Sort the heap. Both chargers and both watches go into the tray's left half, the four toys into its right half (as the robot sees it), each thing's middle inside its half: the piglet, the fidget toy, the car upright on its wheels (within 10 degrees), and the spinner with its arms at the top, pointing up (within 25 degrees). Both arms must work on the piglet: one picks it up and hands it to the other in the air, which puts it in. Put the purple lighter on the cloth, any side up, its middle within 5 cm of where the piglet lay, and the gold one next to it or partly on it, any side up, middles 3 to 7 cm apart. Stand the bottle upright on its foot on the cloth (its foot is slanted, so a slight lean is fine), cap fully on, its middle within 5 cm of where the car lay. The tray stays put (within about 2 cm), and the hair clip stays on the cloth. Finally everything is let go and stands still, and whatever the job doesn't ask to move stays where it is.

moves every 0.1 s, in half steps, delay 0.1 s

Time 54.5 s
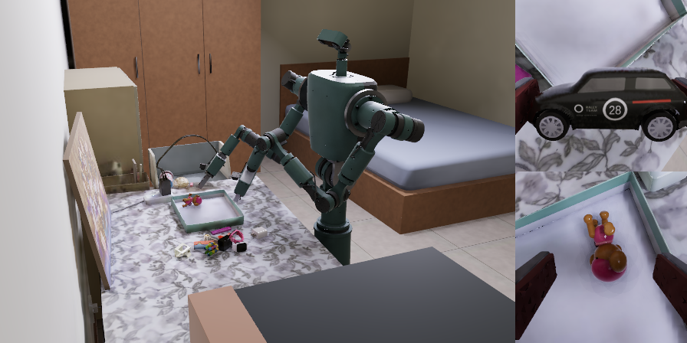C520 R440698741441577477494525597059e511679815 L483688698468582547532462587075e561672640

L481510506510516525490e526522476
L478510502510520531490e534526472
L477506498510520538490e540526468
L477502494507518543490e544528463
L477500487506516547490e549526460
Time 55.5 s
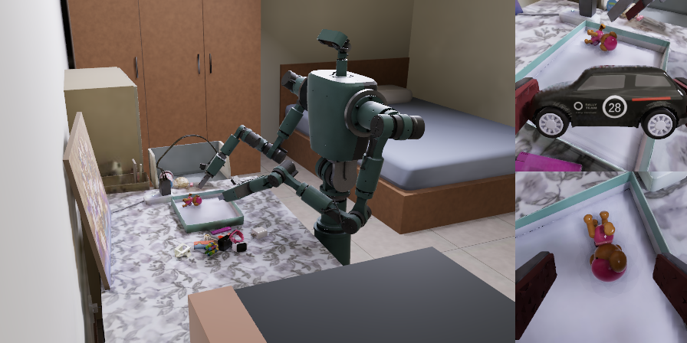C520 R440698741441577477494525597059e511679815 L472686694439543566572496569075e580683624

L496490477497502526490e528508481
L499494487499500515490e517504489
L500498496e508502495
hold
hold
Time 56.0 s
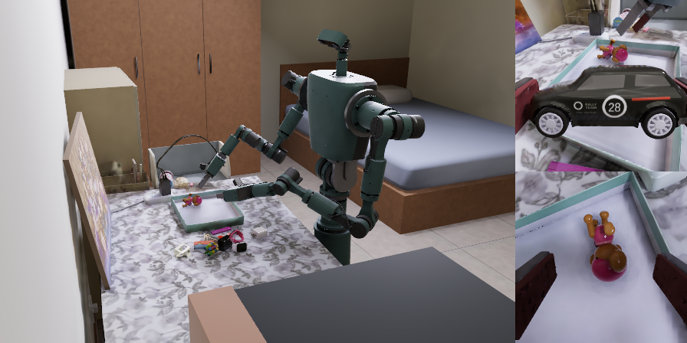C520 R440698741441577477494525597059e510679815 L471684690434534566573508568075e586684620

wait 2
R495500496501500496500e493498489
R487500482504496489500e480490467
R482496461507488481500e464480442
R487488438507478470500e451466418
R504476414503466463500e446452399
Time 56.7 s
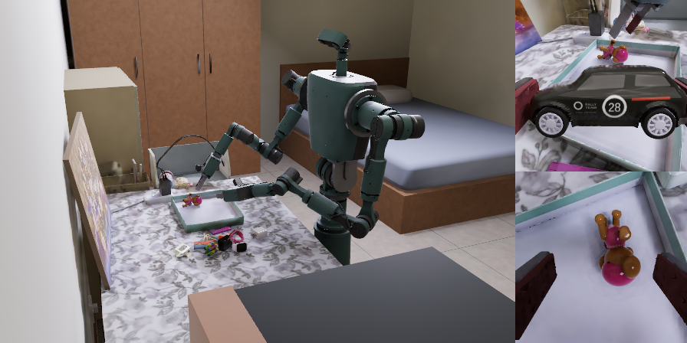C520 R438698736451584477490521597059e505675806 L471684690433534566573508568075e586684620

R532458390498454459500e447438391
R562436374493444457500e452424388
R589418369488434457500e460416389
R604408381485432460500e472416402
R606408403483438466500e483424419
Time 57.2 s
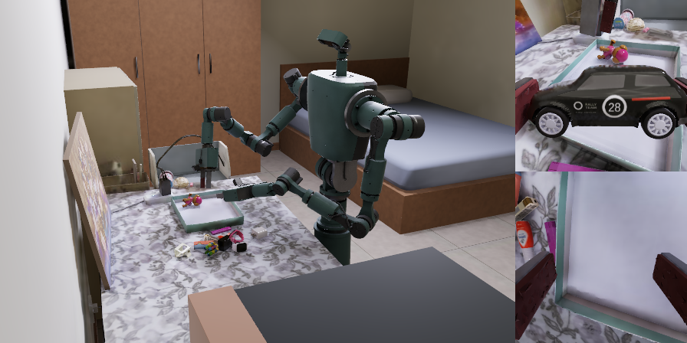C520 R453684706502592461454535582059e494659780 L471684690433534566573508568075e586684620

R592422430486448475500e493440440
R557452461490468488500e498464465
R523480485495488496500e500488487
R505496498
hold
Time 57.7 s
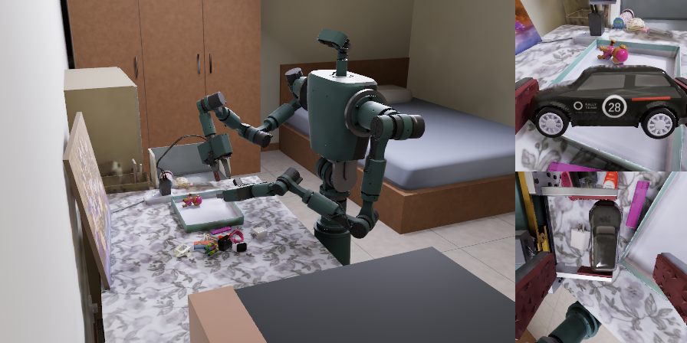C520 R469671693529586458437550560059e492648768 L471684690433534566573508568075e586684620

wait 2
R502510494500500500494
R505520491500500500494
R508526490
R509526488
R505514493
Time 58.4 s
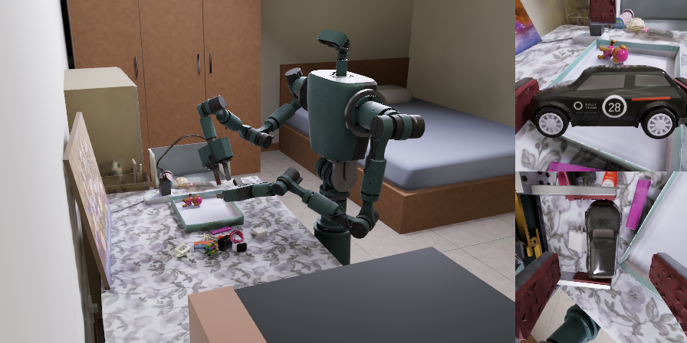C520 R470675692529586458438550560054e493649768 L471684690433534566573508568075e586684620

R505514493e494502511
R508522490e495504513
R507526492
R505524491
R505514493
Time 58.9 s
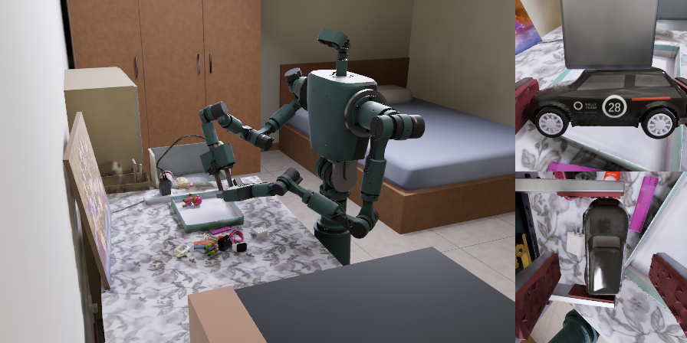C520 R472680690529586458438550560054e494651769 L471684690433534566573508568075e586684620

R505512493
R505516491
R507516494
R504512495e495500509
R502510494e490498511
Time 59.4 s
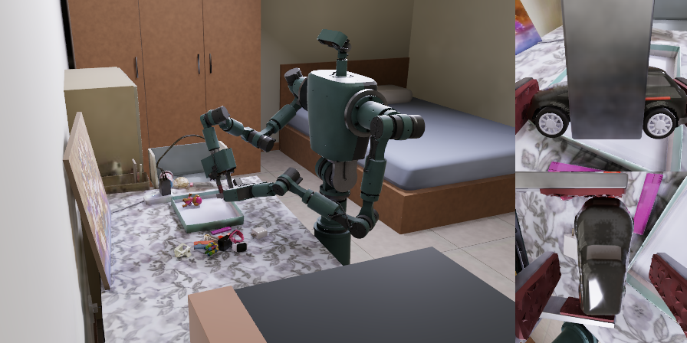C520 R473684688529586458438550560054e495652769 L471684690433534566573508568075e586684620

R501506498500502500460
R500502500500502500460
R500500500500500500473
R500500500500500500484
R500500500500500500484
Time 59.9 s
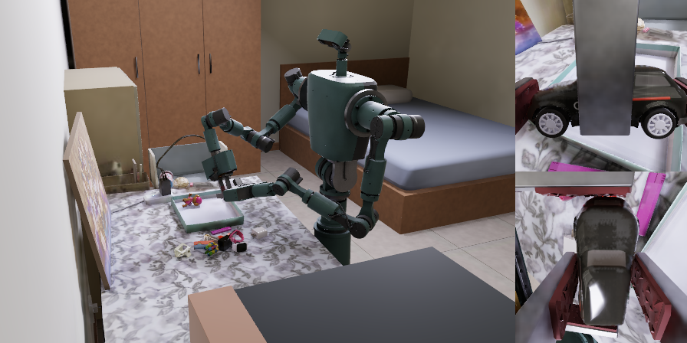C520 R473685687529586458438550560030e494652770 L471684690433534566572508568075e586684620

R500500500500500500484
L500500500500500500514
L500500500500500500512
L500502500500500500506
hold
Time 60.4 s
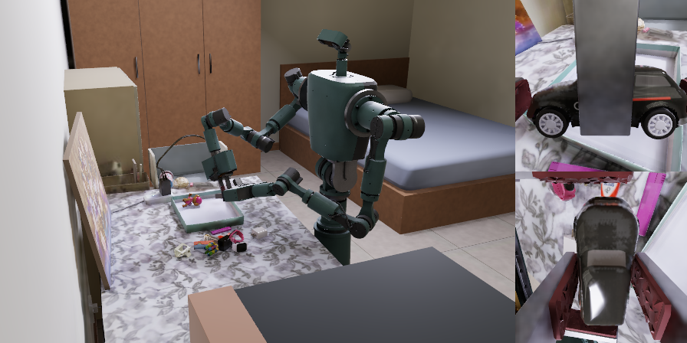C520 R473685687529586458438550560030e494652770 L471684690433534566572508568086e586684620

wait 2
R497498503 L503494497
R493496506 L507490494
R493494508 L505490493
R493494506 L504492495
R494496504 L504492495
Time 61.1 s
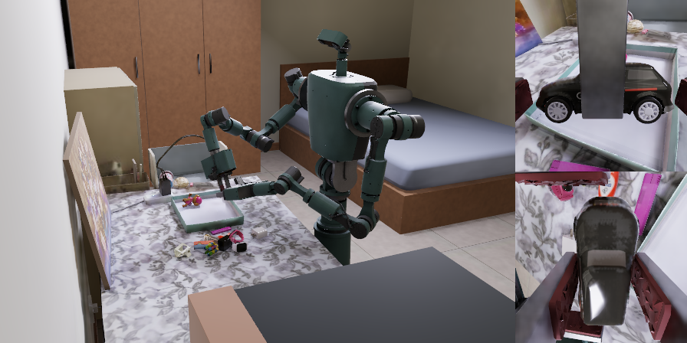C520 R472684688528586458438550561029e493651771 L472683689434534567573508568086e586684619

R496496505 L504492495
R496496505 L503492497
R497498503e488494510 L503496499
R493496506e484492513 L504496495
R490492511 L507492492
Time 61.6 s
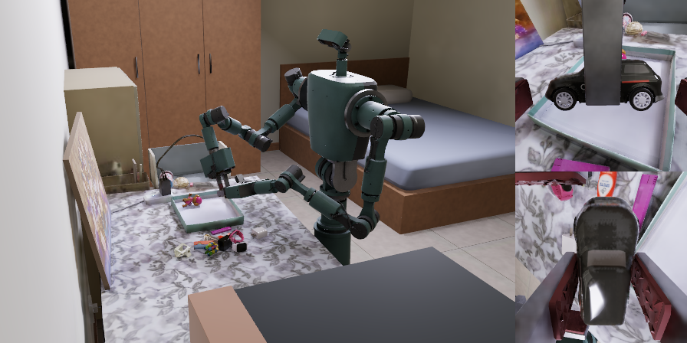C520 R471683689529586458438550560029e492651772 L473681688434534567573508568086e586684619

R490490511 L508490490
R490488511 L508490490
R493492506 L504494495
hold
hold
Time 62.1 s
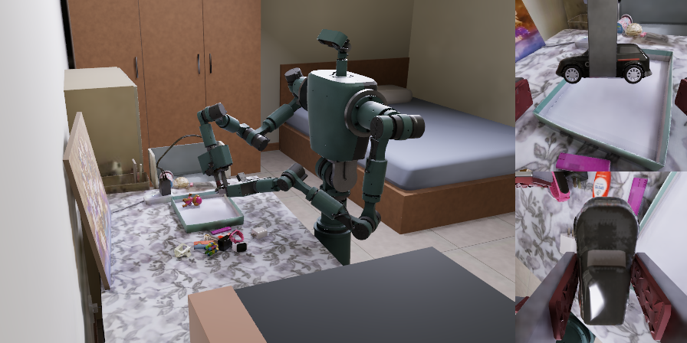C520 R469681692528586458438550561029e490650775 L475678686434534567573509568086e587684617

hold
R483522530509506503490e499510515
R447572608530524511490e497538554
R420620699550542521490e503568601
R427632750560548527490e515580627
R453608743559544526490e521566623
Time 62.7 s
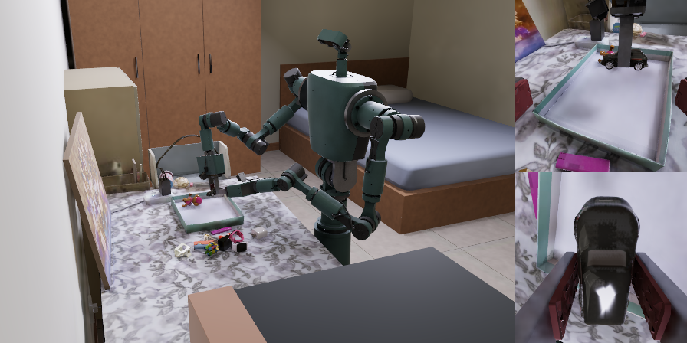C520 R457698720511597478450525583029e490658786 L475679686434534567573508568086e587684617

R478562663539528516490e518540583
R494524568515512506490e508516535
R500506513
hold
hold
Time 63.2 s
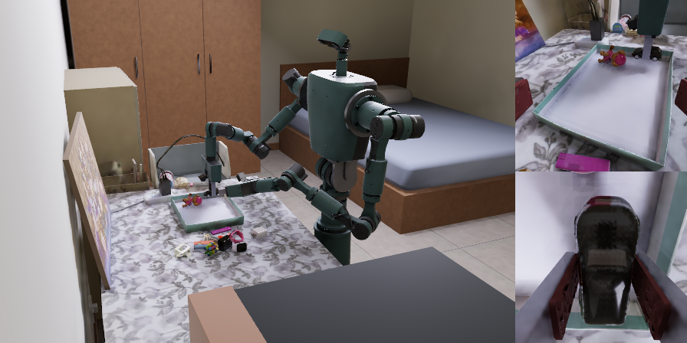C520 R453709748500600499464500593029e493667802 L475679686434534567573508568086e587684617

hold
R500512500
R500524500
R500516500
R500516500
R500524500
R502518501
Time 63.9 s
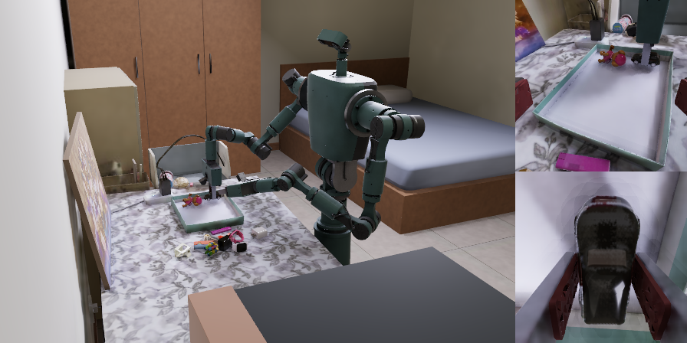C520 R453714747500600499464501593029e494668803 L475679686434534567573508568086e587684617

R502510501
R500510500
R500508500500498500514
R500504500500498500514
R500500500500500500508
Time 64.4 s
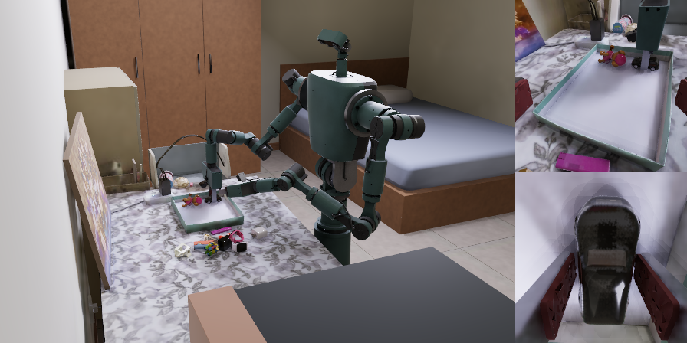C520 R453716747500600499463501593039e495668803 L475679686434534567573508568086e587684617

hold
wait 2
R500488500
R500476500
R498472499
R498472499
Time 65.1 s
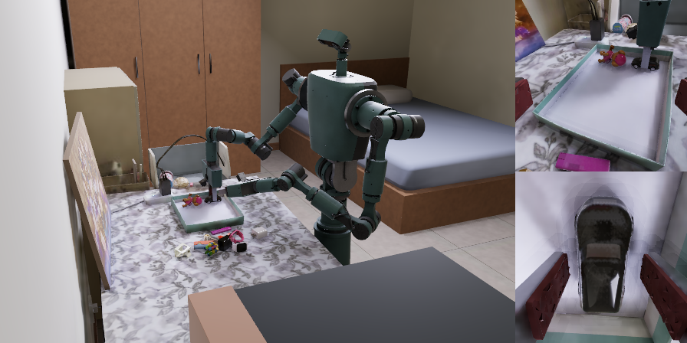C520 R453714748500600500463500593043e494668803 L475679686434534567573508568086e587684617

R500472500
R500472500
R500472500
R500470500
R500482500
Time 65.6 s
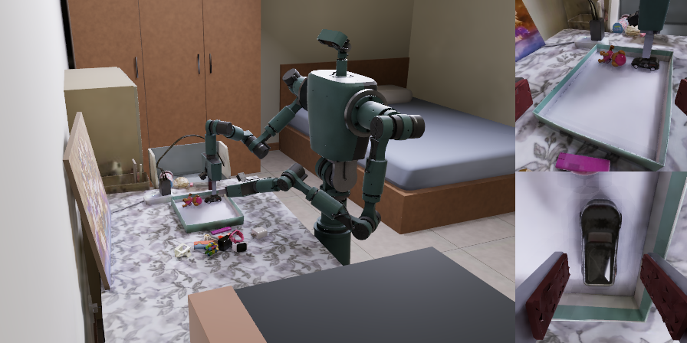C520 R453706748500600500464500593043e492666802 L475679686434534567573508568086e587684617

R501496498
hold
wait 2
R490480533500510500500e494498515
R473436607500528500500e485496552
R465404664500542500500e480492578
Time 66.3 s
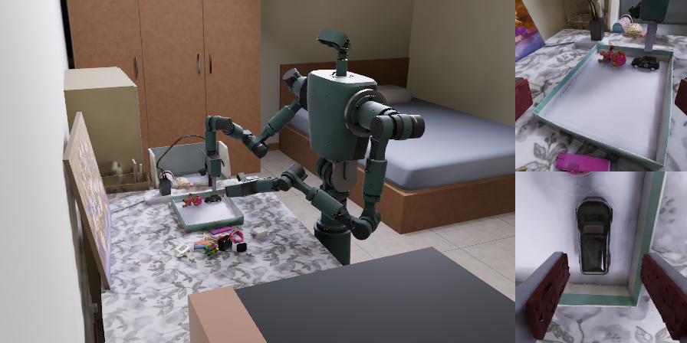C520 R452701754500600499469501595043e491665804 L475679686434534567573508568086e587684617

R476420640502534501500e485492565
R492464563501514503500e494496528
R500492513
hold
hold
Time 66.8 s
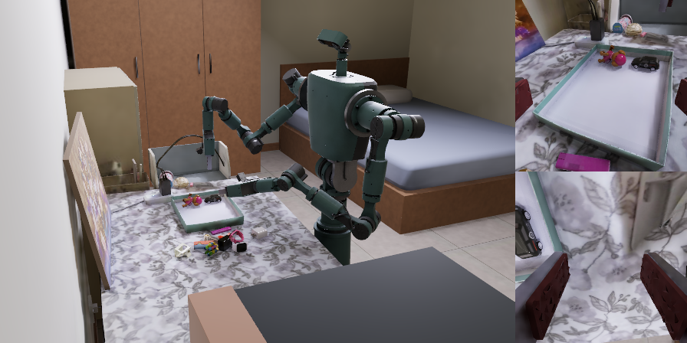C520 R448689775499600500487500599043e488664814 L475679686434534567573508568086e587684618

hold
L495506496499498497500e499500504
L480524484495490490500e491498512
L462544469492480480500e482496521
L449558453491470473500e472494530
L444566439490460469500e465490538
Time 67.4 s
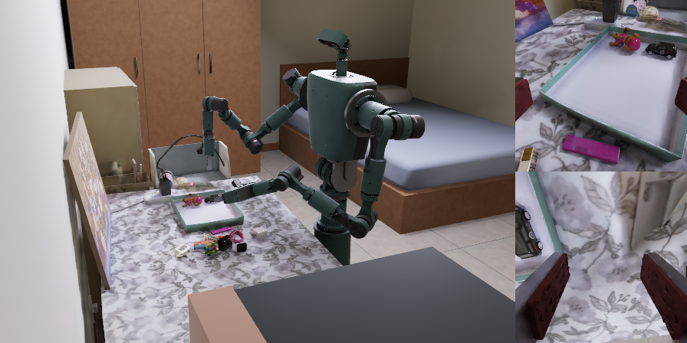C520 R448689775499600500487500599043e488664814 L470686681431544558565503576086e584684621

L444566428489452466500e459488542
L447560419489448466500e455484545
L455548415490444469500e455480547
L467536417491444473500e457478546
L478524426491448479500e463480542
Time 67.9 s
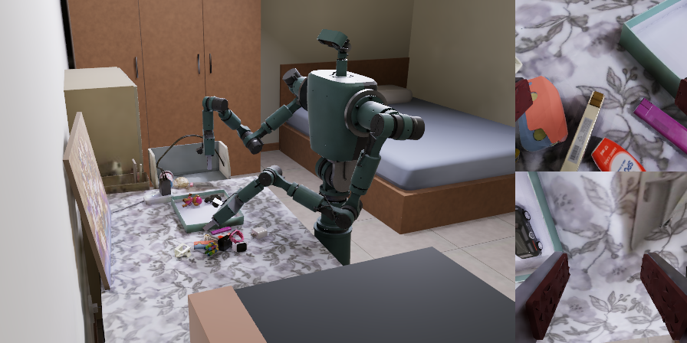C520 R448689775499600500487500599043e488664814 L457703661430569519523496597086e574680632

L486514439493454485500e470482534
L493504455495464492500e478484526
L497498473495478496500e488490515
L499500491499492497500e493496506
hold
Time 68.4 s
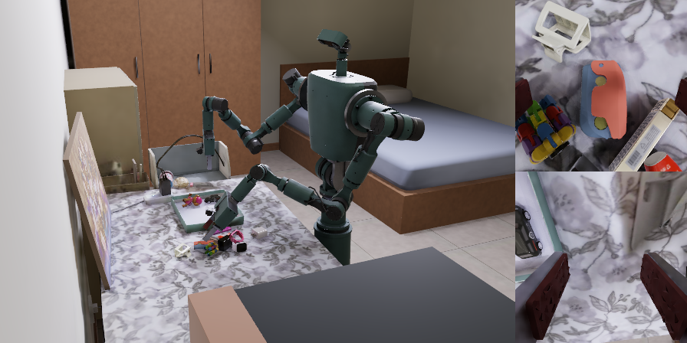C520 R448689775499600500487500599043e488664814 L454705648436576493490501600086e568676639

hold
hold
hold
L494508498500500500467
L490516498500498500467
L488520498500498500480
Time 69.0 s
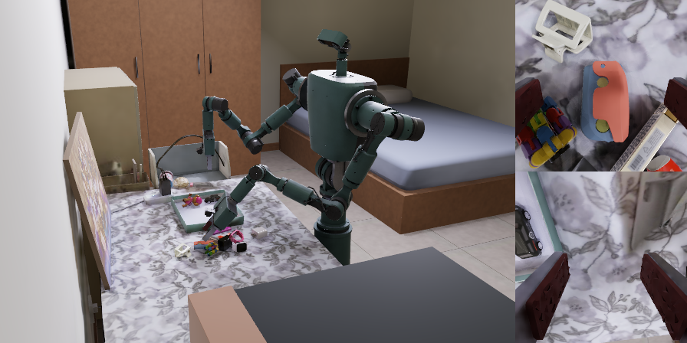C520 R448689775499600500487500599043e488664814 L453707648436577493490500599065e568676639

L488520498500498500495
L489522496
L490522498500498500500
L492522499
L492522499
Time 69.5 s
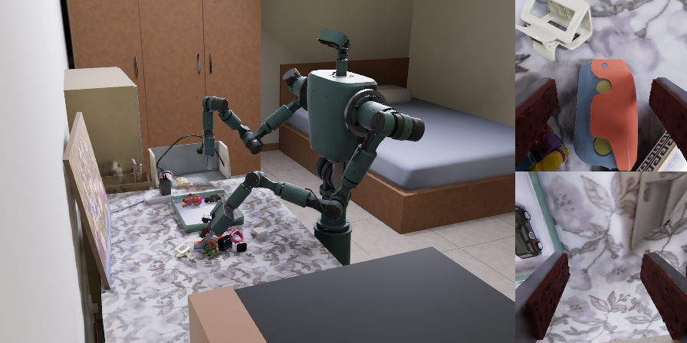C520 R448689775499600500487500599043e488664814 L451712647437577492488500599054e567675639

L490522498
L490522498
L494516498
L496510499
L498504499500500500472
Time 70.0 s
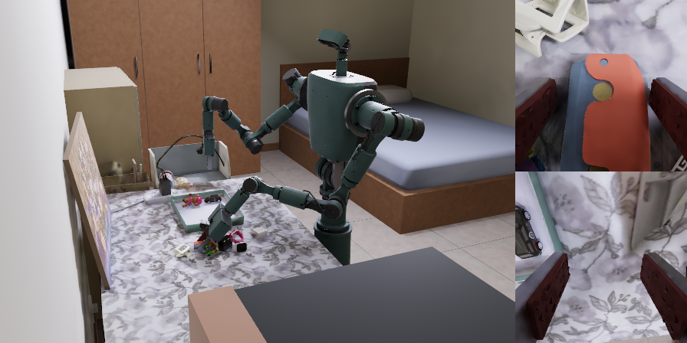C520 R448689775499600500487500599043e488664814 L449718647437577492488500599054e566675638

L498500499500500500472
L500500500500500500485
L500500500500500500485
L500500500500500500485
L500488500
L500476500
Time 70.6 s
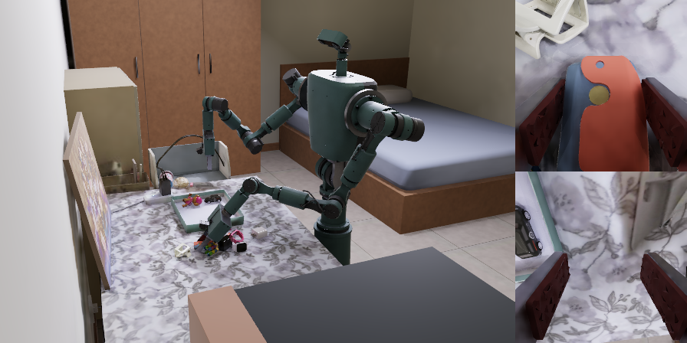C520 R448689775499600500487500599043e488664814 L448717647437577492488500599042e566675638

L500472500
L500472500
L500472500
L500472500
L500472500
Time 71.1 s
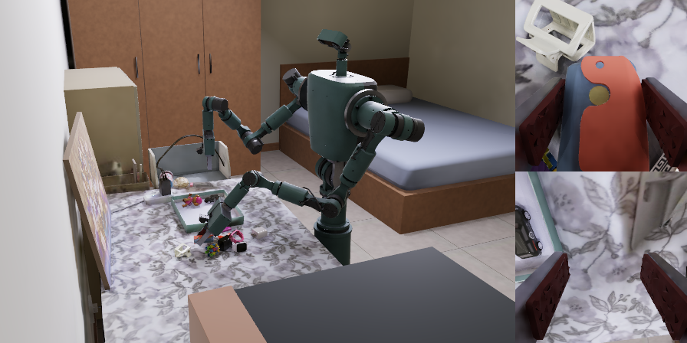C520 R448689775499600500487500599043e488664814 L449711646437577492488501599042e564674639

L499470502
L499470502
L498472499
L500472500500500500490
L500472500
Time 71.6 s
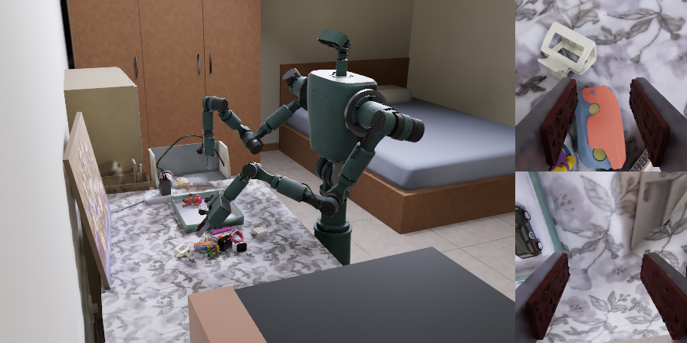C520 R448689775499600500487500599043e488664814 L448703646437577492488501599029e563673639

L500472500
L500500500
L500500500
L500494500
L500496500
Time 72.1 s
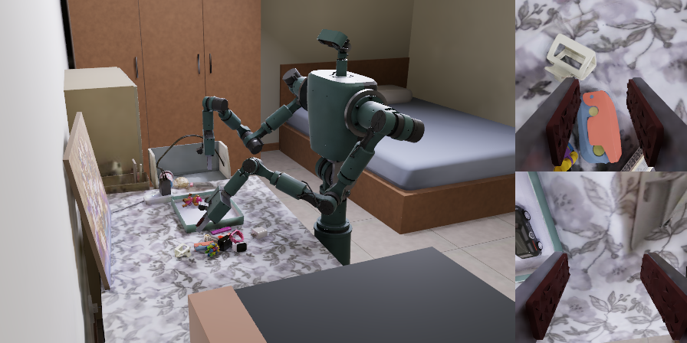C520 R448689775499600500487500599043e488664814 L448700647437577492488501599027e562672639

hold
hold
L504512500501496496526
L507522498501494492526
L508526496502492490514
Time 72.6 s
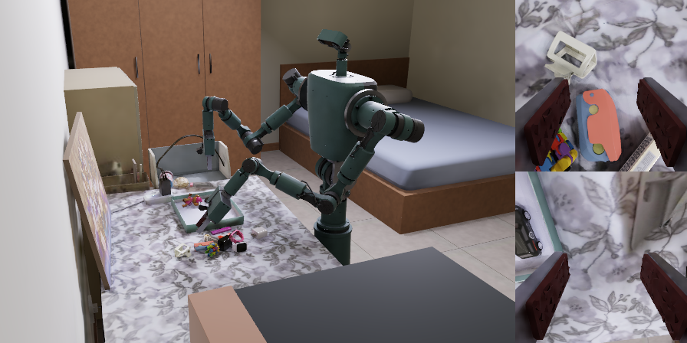C520 R448689775499600500487500599043e488664814 L449701647438578491486500599046e561671640

L506526496502492490500
L506528496502492490500
L505526498502492490500
L503528497502492488500
L501526496502492488500
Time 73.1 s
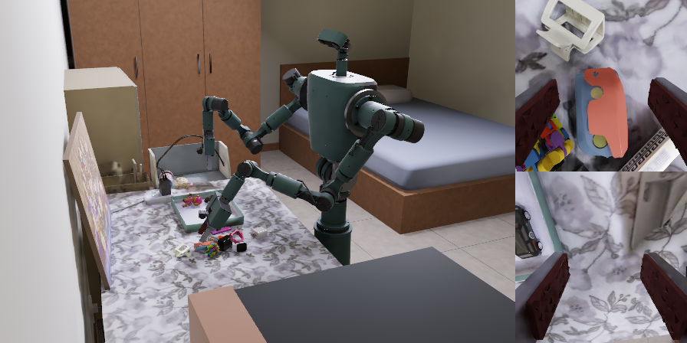C520 R448689775499600500487500599043e488664814 L451709645447584488479501598053e559669642

L501514498502494494500
L496514500
L494524498501498498500
L494528498
L492526497
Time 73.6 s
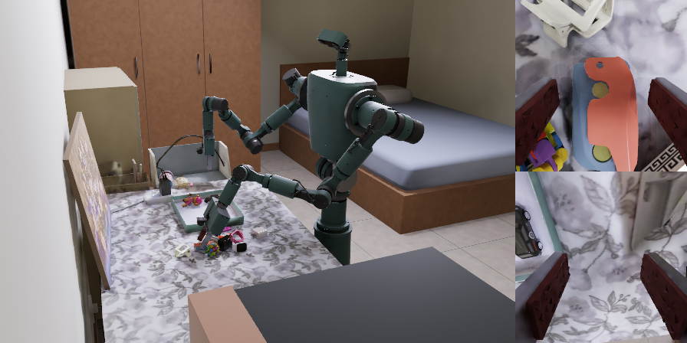C520 R448689775499600500487500599043e488664814 L450714645451586487475501597053e557667642

L494520498
L496512499
L498506499500500500473
L500502500500500500473
L500500500500500500485
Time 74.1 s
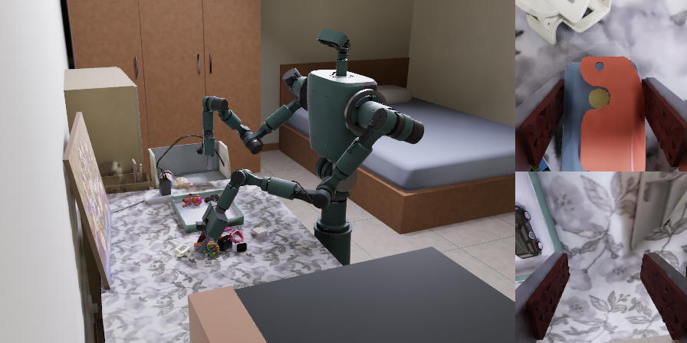C520 R448689775499600500487500599043e488664814 L449718645451586487475500597042e556667642

L500500500500500500485
L500500500500500500485
L500488500
L500476500
L500472500
L500472500
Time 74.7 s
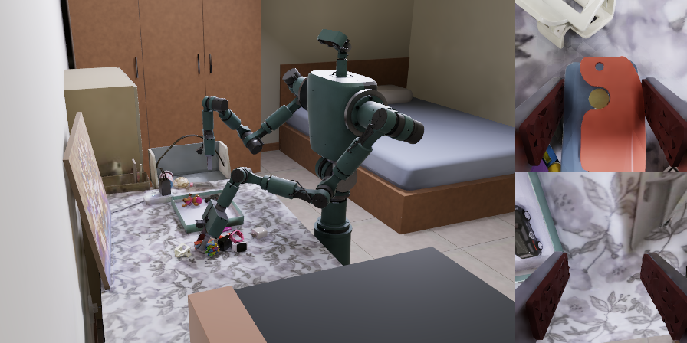C520 R448689775499600500487500599043e488664814 L449715644452587487475501597042e556667642

L500472500
L498470499
L497470501
L499472502
L500472500
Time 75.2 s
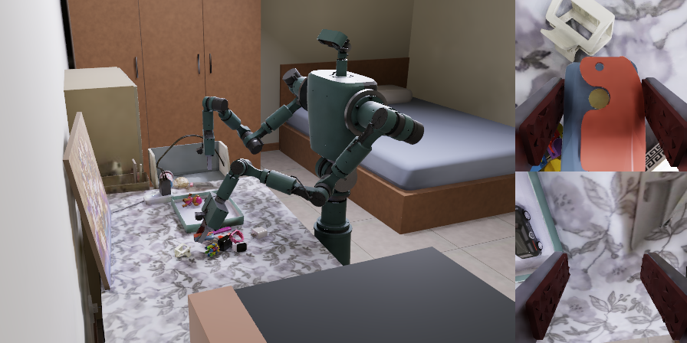C520 R448689775499600500487500599043e488664814 L449708644452587487475501597042e554665642

L500472500
L500470500
L500470500
L498472499
L500472500
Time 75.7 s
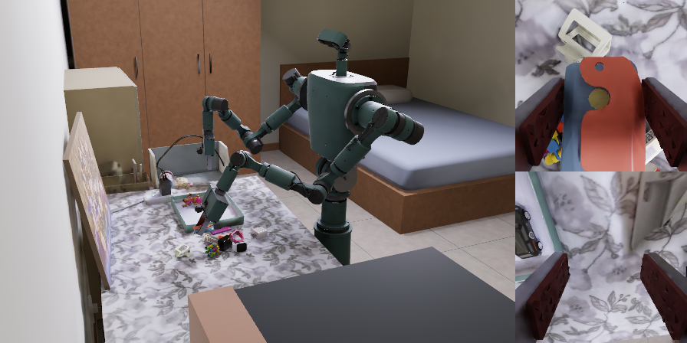C520 R448689775499600500487500599043e488664814 L449700644452587487475501597042e553663643

L500482500
L500496500
L500500500
hold
L494506545500514500490e496494511
L484522658501550498490e492484538
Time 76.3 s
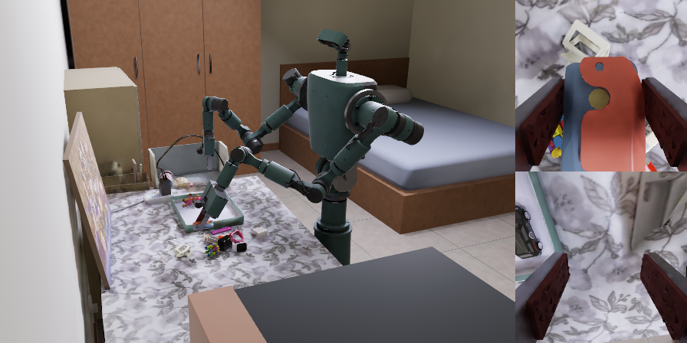C520 R448689775499600500487500599043e488664814 L449697646451586488477501597042e552662644

L491530784502586501490e488468568
L521524851504604506490e489458588
L524510712505562504490e495472554
L539502689504556506490e496470552
L557502721501568509490e495460560
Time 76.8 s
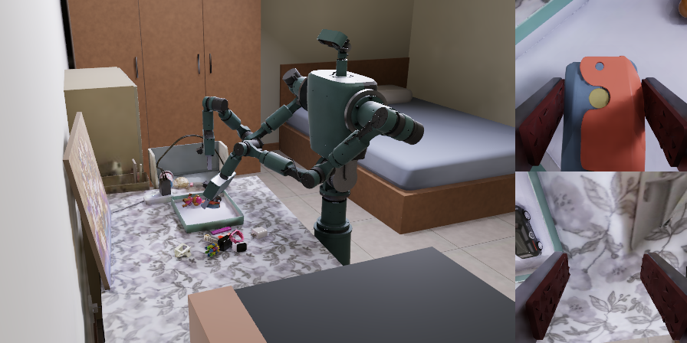C520 R448689775499600500487500599043e488664814 L451703709453585522542500591042e550655658

L552490675504550508490e496466550
L521496563503520503490e500488517
L504500512
hold
hold
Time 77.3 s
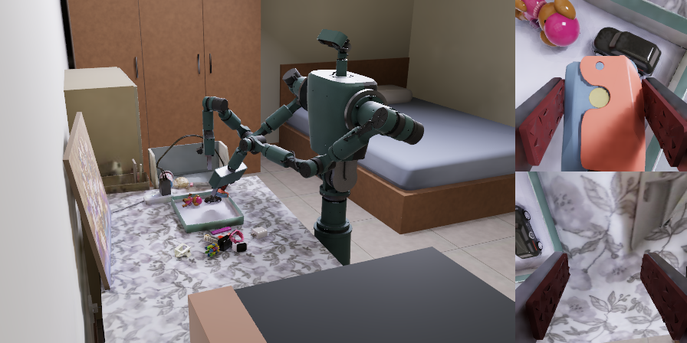C520 R448689775499600500487500599043e488664814 L459703736458583537566500575042e549650666

hold
L500512500
L500522500
L500528500
L502528501
L500516500
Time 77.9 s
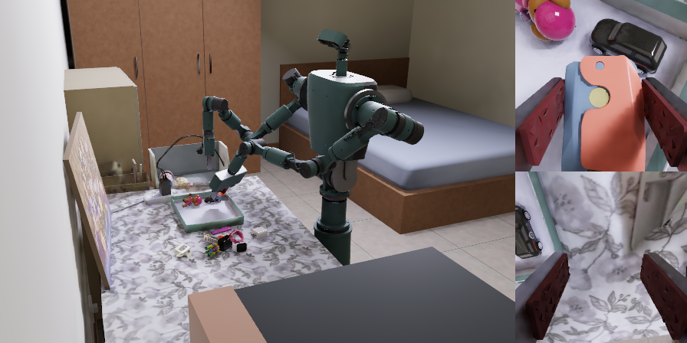C520 R448689775499600500487500599043e488664814 L459707736458583537566500575042e549650666

L500516500
L500524500
L500528500
L500528500
L500516500
